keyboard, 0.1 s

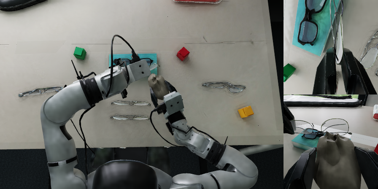R 65 744 164, -42 22 88, 90 1 43, 50. L -43 754 197, 12 95 28, 38 21 -90, 7. Camera 861, 1 98 18, 100 -1 0

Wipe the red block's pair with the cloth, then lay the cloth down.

R> x14 L> x7
